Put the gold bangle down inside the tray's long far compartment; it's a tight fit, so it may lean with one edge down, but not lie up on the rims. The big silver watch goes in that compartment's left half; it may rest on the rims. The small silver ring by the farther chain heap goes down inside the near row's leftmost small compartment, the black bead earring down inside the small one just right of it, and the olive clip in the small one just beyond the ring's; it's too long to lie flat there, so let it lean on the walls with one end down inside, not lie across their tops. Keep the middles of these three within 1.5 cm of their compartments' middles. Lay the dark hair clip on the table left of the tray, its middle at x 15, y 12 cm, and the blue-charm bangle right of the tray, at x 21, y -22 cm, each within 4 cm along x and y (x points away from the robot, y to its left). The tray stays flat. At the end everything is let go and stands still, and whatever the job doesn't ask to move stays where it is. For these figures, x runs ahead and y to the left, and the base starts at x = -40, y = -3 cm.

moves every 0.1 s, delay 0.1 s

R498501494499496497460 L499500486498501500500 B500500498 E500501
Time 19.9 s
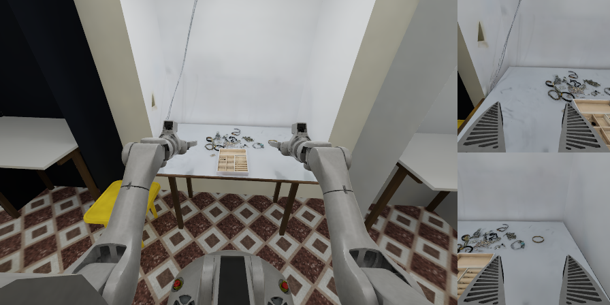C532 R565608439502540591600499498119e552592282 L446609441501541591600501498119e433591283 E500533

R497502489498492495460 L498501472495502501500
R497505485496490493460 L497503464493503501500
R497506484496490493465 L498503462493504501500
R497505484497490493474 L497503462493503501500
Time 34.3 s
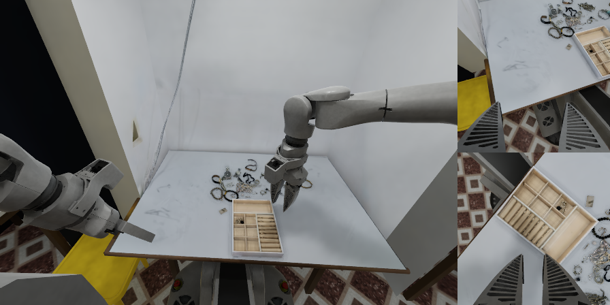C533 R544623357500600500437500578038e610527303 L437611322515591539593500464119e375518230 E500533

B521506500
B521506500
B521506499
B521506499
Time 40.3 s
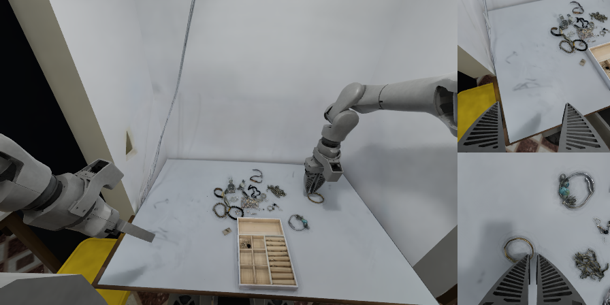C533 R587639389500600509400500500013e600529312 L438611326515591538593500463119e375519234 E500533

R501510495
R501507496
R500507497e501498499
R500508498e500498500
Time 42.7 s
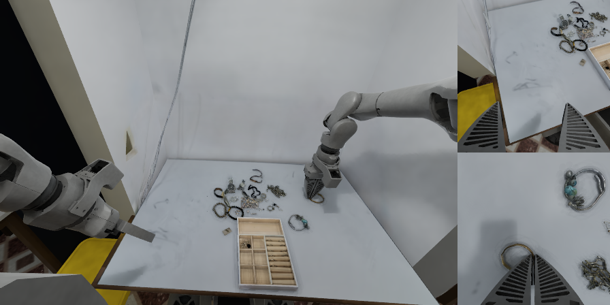C533 R587644388500600509400500500003e600529312 L438611326515591538593500463119e375519234 E500533

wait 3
R500494500
R500487499
R499474499
R498465500
R487467494
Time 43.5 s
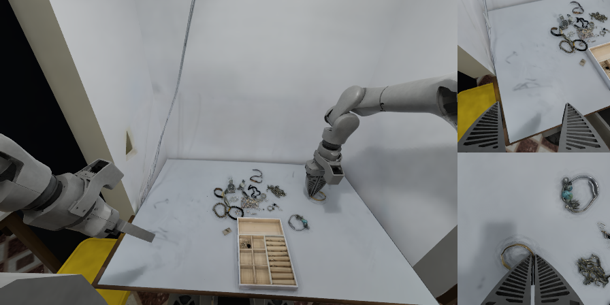C533 R587636387500600508400500500003e603526310 L438611326515591538593500463119e375519234 E500533

R477473486501498501497
R472483482
R471491481501498500497
R471496481
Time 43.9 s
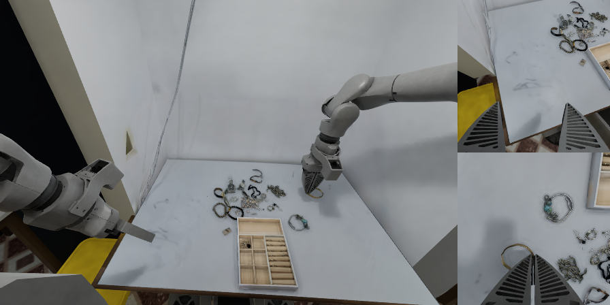C533 R576630380500600509400500498003e607520307 L438611326515591538593500463119e375519234 E500533

R481496488
R481496488500499501497
R474497483500498500497
R470497480
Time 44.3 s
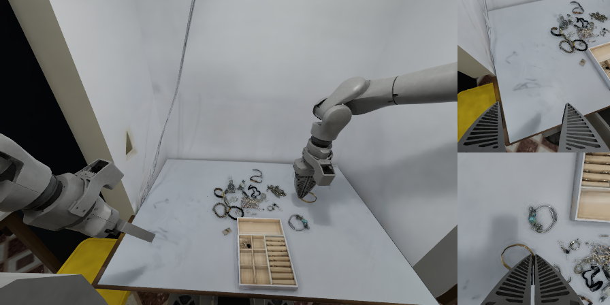C533 R567630373500600508400500496003e609518306 L438611326515591538593500463119e375519234 E500533

R480497488
R481497488501499501497
R475498482500498500497
R470498478
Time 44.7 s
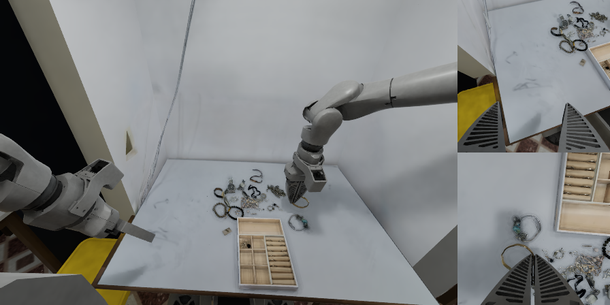C533 R557630367499600509400500494003e609517305 L438611326515591538593500463119e375519234 E500533

R480497487
R480497487501498500497
R475498482
R469498478500498500497
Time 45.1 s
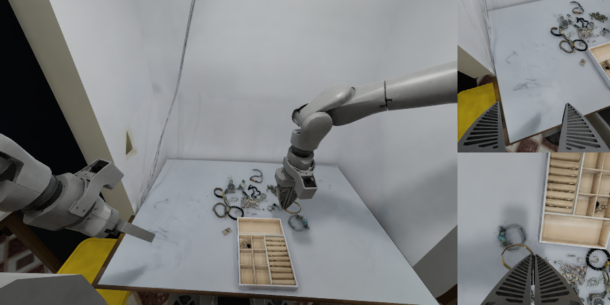C533 R548630360500600509400500492003e609516306 L438611326515591539593500463119e375519234 E500533

R480497487
R479496488
R472496484500498501497
R467496479
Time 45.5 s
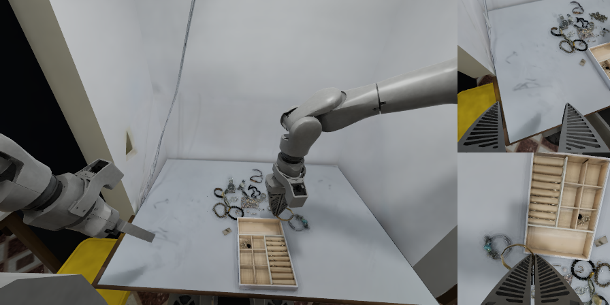C533 R539630354499600509401500490003e606516308 L438611326515591539593500463119e375519234 E500533

R480498487
R485502491
R484506490500499500497
R487510491
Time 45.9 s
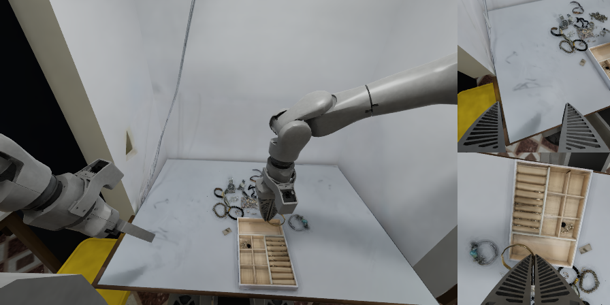C533 R532631349499600509401500489003e604516310 L438611326515591539593500463119e375519234 E500533

R494513496
R497515500
R499515500
R500511499
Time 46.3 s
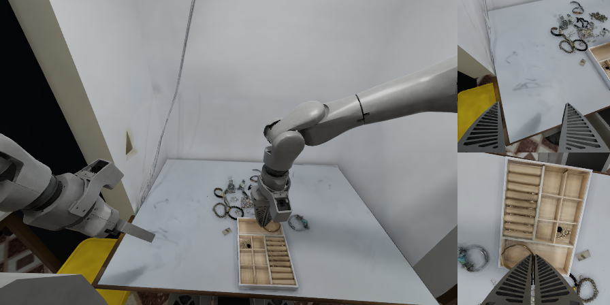C533 R530637348499600509401500488003e602519311 L438611326515591538593500463119e375519234 E500533

R500508500
R500508501
R500508500
R500507500
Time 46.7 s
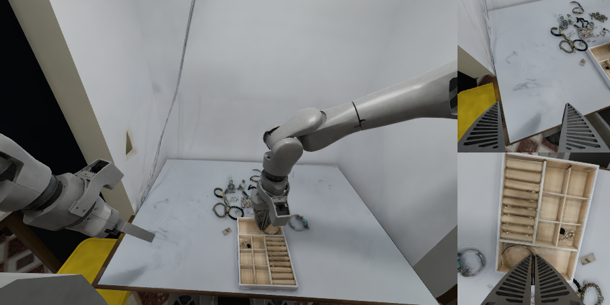C533 R530640348499600509401500488003e602521311 L438611326515591539593500463119e375519234 E500533

R500504500
R500505500
R499506501
R499504501
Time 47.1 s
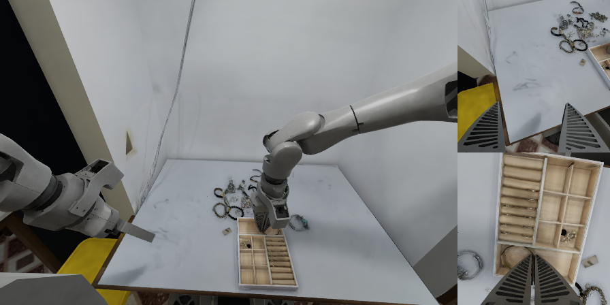C533 R530642348499600509401500488003e602522311 L438611326515591539593500463119e375519234 E500533

R500502500
hold
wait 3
R500500500500500500514
R500500500500500500507
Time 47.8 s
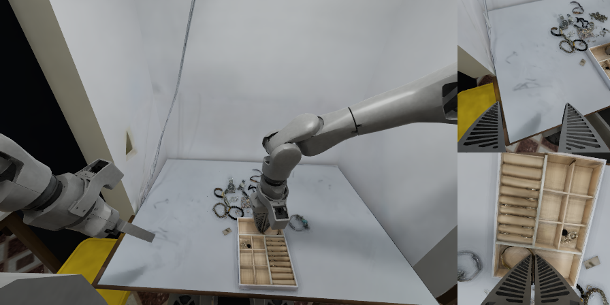C533 R530643348499600509401500488005e601522312 L438611326515591539593500463119e375519234 E500533

hold
hold
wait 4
R500490500
R500479500
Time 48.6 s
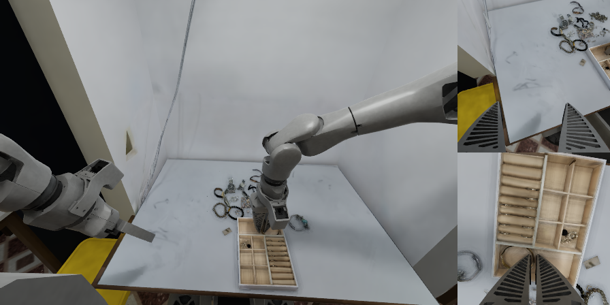C533 R530642348499600508401500488010e602521311 L438611326515591539593500463119e375519234 E500533

R502471502500500500540
R504468505501500500540
R517479510500501500540
R527489514498501500536
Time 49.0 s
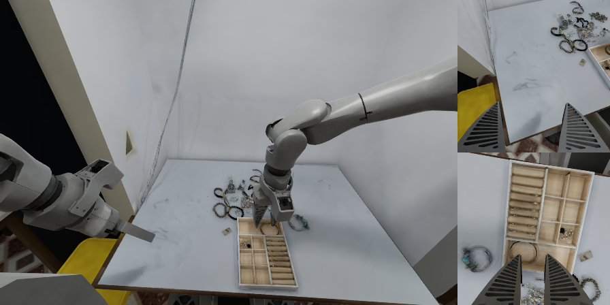C533 R533633349499600508401500488057e604517309 L438611326515591539593500463119e375519234 E500533

R529495513498502500524
R530497513498502500509
R533498514498502500500
R533498514
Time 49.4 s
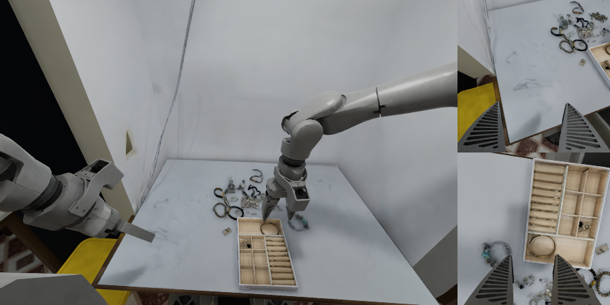C533 R546632353499600504400500491080e608517306 L438611326515591539593500463119e375519234 E500533

R531497513499502500500
R527497512498502500500
R523497511
R519498508499501499500
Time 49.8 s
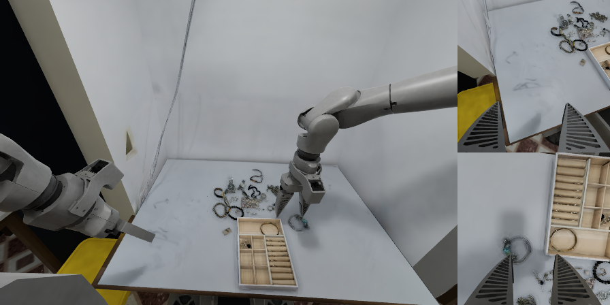C533 R557632357499600502400499493080e611517304 L438611326515591539593500463119e375519234 E500533

R515499506
R507499504
R506501502
R507504502
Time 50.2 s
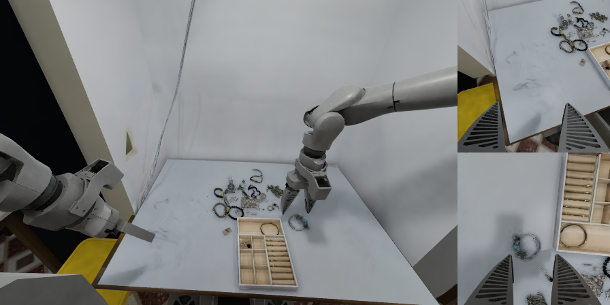C533 R561632359500600502400500494080e611517304 L438611326515591539593500463119e375519234 E500533

R507505501
R506504501499501500500
R506504501
R505504501
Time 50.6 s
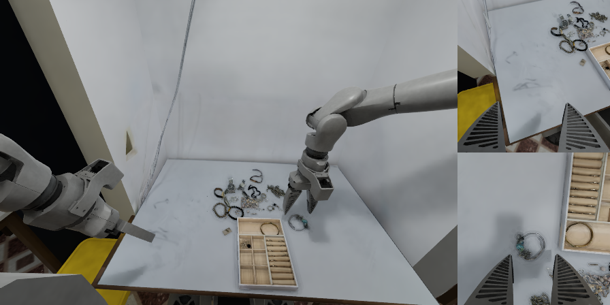C533 R563634360500600501400500495080e611518303 L438611326515591539593500463119e375519234 E500533

R505504500
R503502500
hold
hold
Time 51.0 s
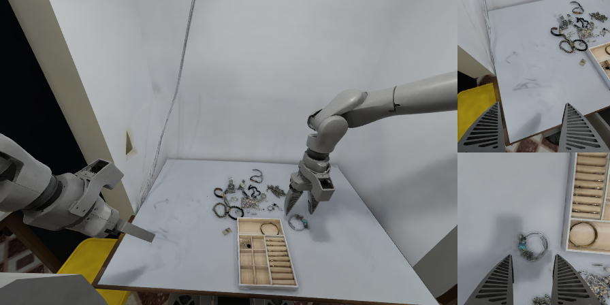C533 R565635360500600501400500495080e611519303 L438611326515591539593500463119e375519234 E500533

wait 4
R500507496
R501512493
R501512493
R500510495
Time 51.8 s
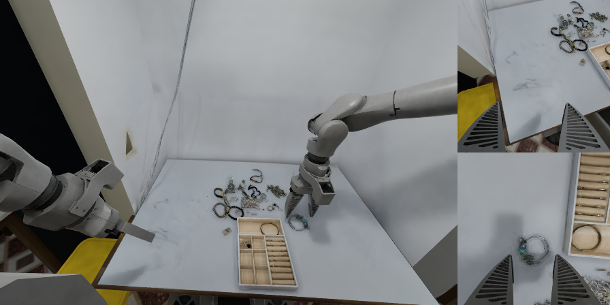C533 R565638358500600501400500494080e612520303 L438611326515591539593500463119e375519234 E500533

R500509496
R500508496
R500506497
R500505499
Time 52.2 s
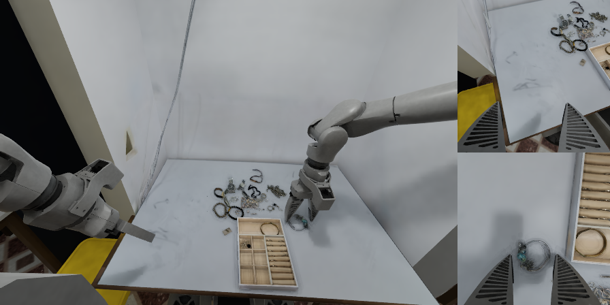C533 R565641357500600501400500494080e612522302 L438611326515591539593500463119e375519234 E500533

R500506500
R500506500
R500504501
R500503501
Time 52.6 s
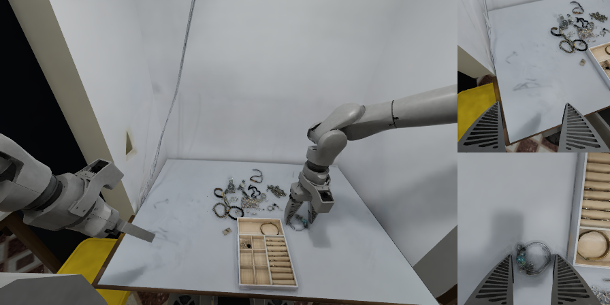C533 R565643357500600501400500494080e612523302 L438611326515591539593500463119e375519234 E500533

R500502501
R500502501
hold
hold
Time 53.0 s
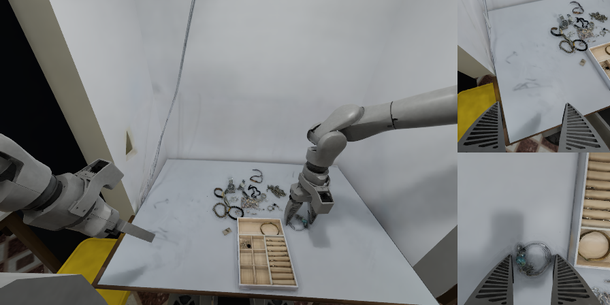C533 R565644357500600500400500494080e612523303 L438611326515591539593500463119e375519234 E500533

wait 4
R500500500499500500495
R500500500499500500495
R499500498499500500489
R499500498500500500489
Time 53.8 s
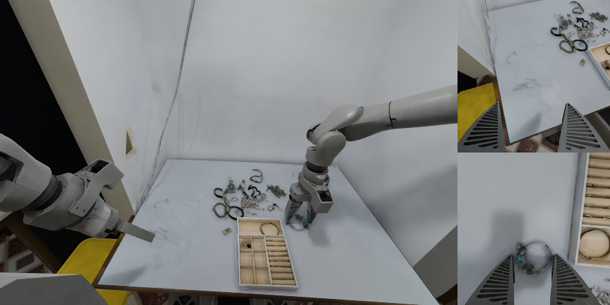C533 R565644357500600500400500495072e612523303 L438611326515591539593500463119e375519234 E500533

R500500499500500500489
R501500499500500500489
R501498500499500500489
R501497500499500500495
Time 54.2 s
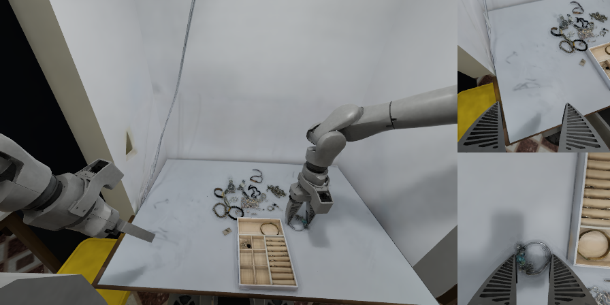C533 R565644357500600500400500494065e612523303 L438611326515591539593500463119e375519234 E500533

R500498500500500500495
R499498501500500500495
R500498502500500500505
R500498502
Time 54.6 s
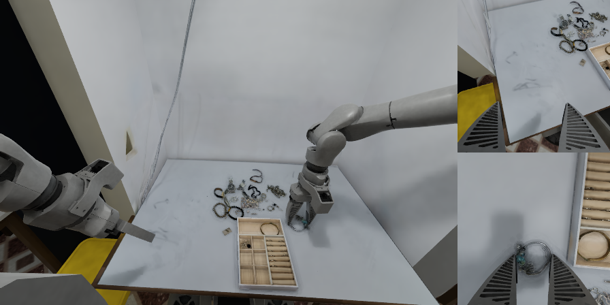C533 R565644357500600500400500494065e612523303 L438611326515591539593500463119e375519234 E500533

R500498501
R500498501
hold
hold
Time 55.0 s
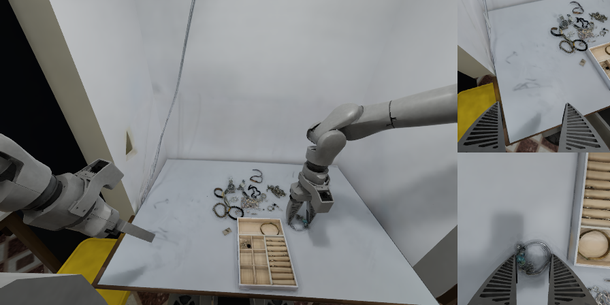C533 R565643357500600500400500494065e612522303 L438611326515591539593500463119e375519234 E500533

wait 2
R499494500
R499489500
R500479500
R501471500
R504471495501502500500
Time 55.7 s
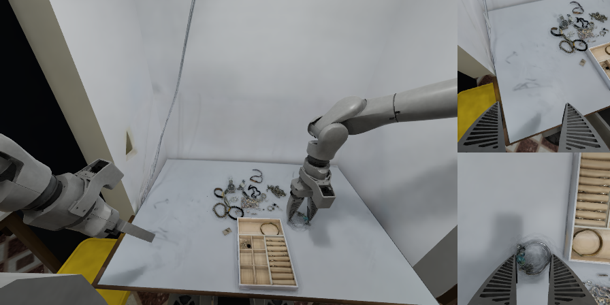C533 R565636357500600500400500494065e613519301 L438611326515591539593500463119e375519234 E500533

R507475490501505500500
R511485482500511500500
R515492477501516500500
R513499478501516500500
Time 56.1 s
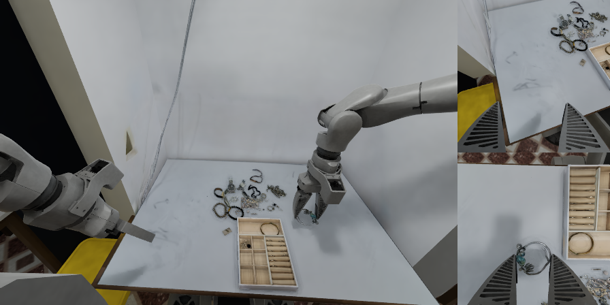C533 R569629349501600500400501508065e619516294 L438611326515591539593500463119e375519234 E500533

R509503483501514501500
R506511489500508501500
R504517494
R502520497
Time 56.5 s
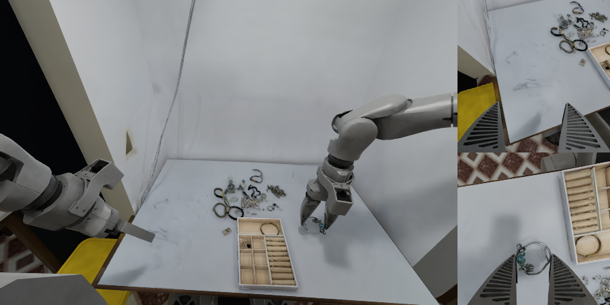C533 R571632344499600500402499520065e623518288 L438611326515591539593500463119e375519234 E500533

R502519498
R501515498
R501513498
R502512499
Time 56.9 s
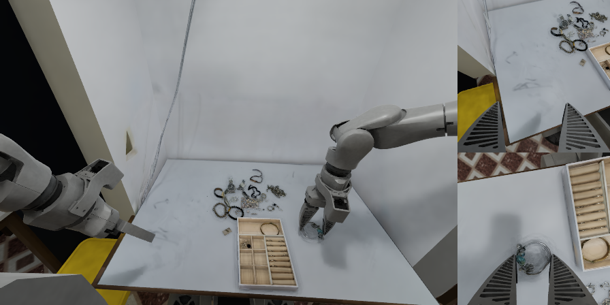C533 R571638344499600500402499520065e623520288 L438611326515591539593500463119e375519234 E500533

R502511499
R501510499
R501508500
R502508500
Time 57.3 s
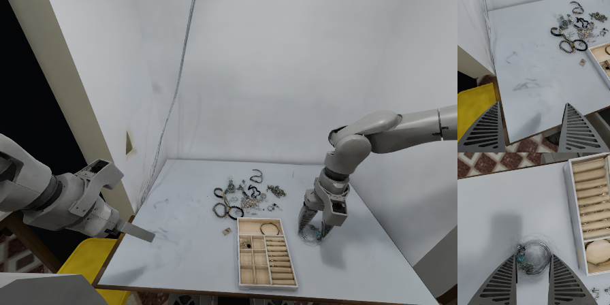C533 R571640344499600500402499520065e623521289 L438611326515591539593500463119e375519234 E500533

R502509500
R501507499
R501504499
R501502499
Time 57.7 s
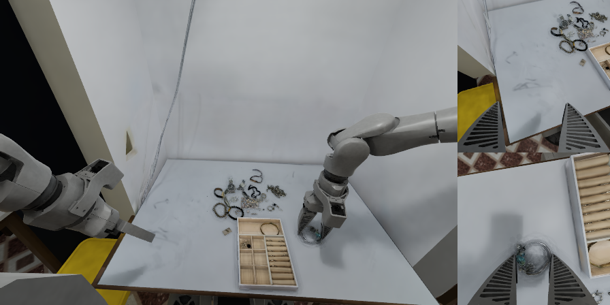C533 R571642344499600500402499520065e622522289 L438611326515591539593500463119e375519234 E500533

R501502499
R501502499
R501502499
hold
hold
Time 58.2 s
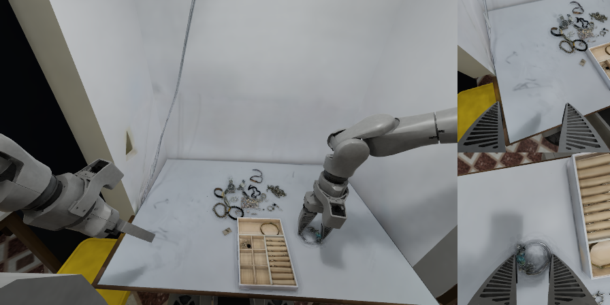C533 R572643344500600500402500520065e622522289 L438611326515591539593500463119e375519234 E500533

hold
hold
R500500500500500500514
R500500500500500500512
R500500500500500500507
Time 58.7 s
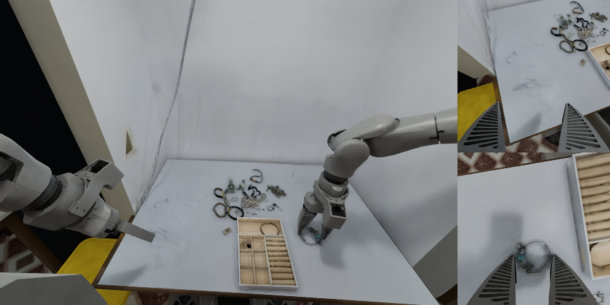C533 R572643344500600500402500520075e622522289 L438611326515591539593500463119e375519234 E500533

hold
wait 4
R500490500
R500480500
R498472503500499500495
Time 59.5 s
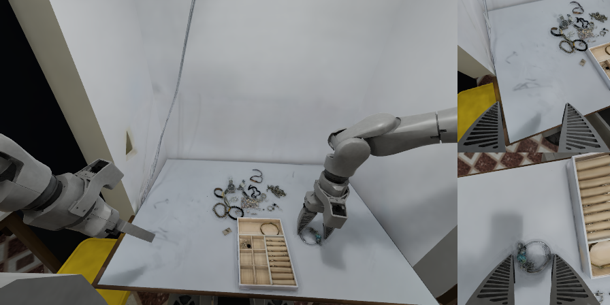C533 R572640343500600500402500520075e622521289 L438611326515591539593500463119e375519234 E500533

R496469507501499500495
R488478520501496500489
R481488530501493500489
R482496526500492500489
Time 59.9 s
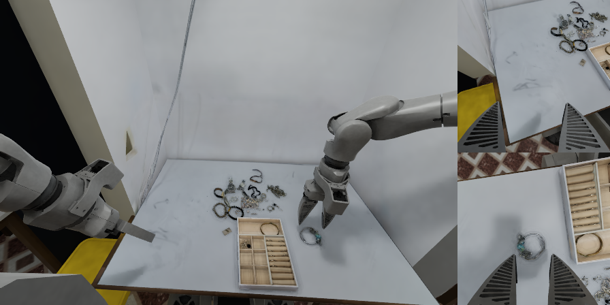C533 R569632350500600501401500515060e620518293 L438611326515591539593500463119e375519234 E500533

R481499524499492500489
R478499527500492500489
R478499526500492500489
R479500526499492500489
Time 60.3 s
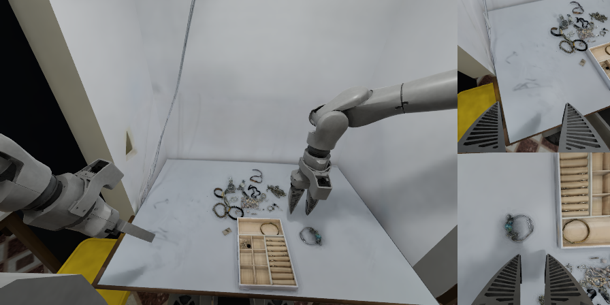C533 R562631361500600500400500505043e610517304 L438611326515591539593500463119e375519234 E500533

R478500529500492500489
R478500527500492500489
R480500525500492500493
R482500522500493500500
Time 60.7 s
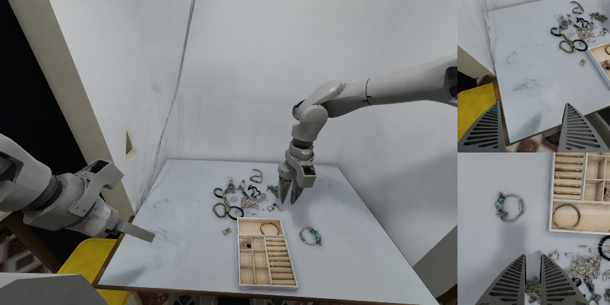C533 R555632372501600500400501495027e599519313 L438611326515591539593500463119e375519234 E500533

R484500518500494500500
R487499515500495501500
R489499512499496501500
R493499506
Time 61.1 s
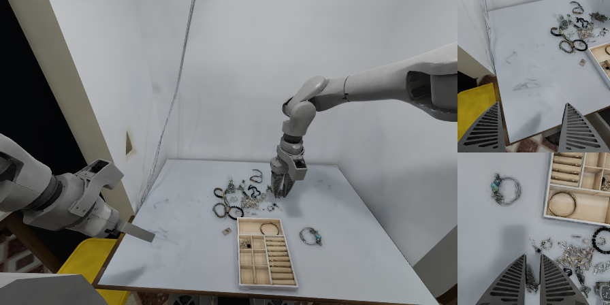C533 R551632379500600500401500488027e590522318 L438611326515591539593500463119e375519234 E500533

R493502504
R493503505500498500500
R493504504
R493504503
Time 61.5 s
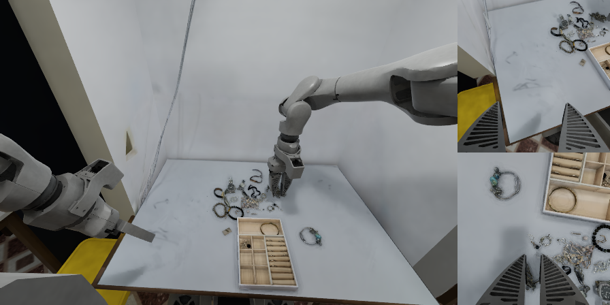C533 R550633381501600500401501486027e586525319 L438611326515591539593500463119e375519234 E500533

R494503504
R494503504500498501500
R494502503
R495501501
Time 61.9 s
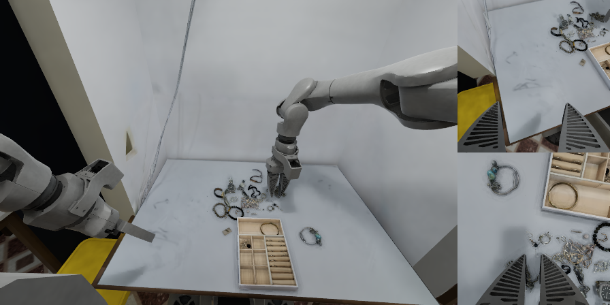C533 R549635382500600500401500485027e583527320 L438611326515591539593500463119e375519234 E500533

R496499501
R497498500
R497498500
R497498501
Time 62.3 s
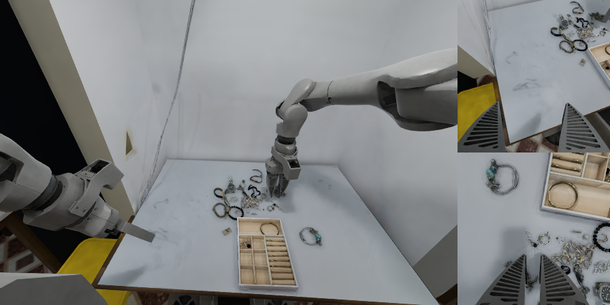C533 R548635382500600500401500485027e583527320 L438611326515591539593500463119e375519234 E500533

R497498501
R498499500
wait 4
R500507497
R500512494
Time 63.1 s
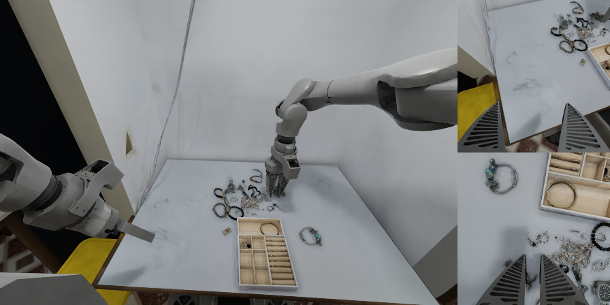C533 R547636382500600500401500484027e583528320 L438611326515591539593500463119e375519234 E500533

R501512495
R502511496
R503510497
R502509497
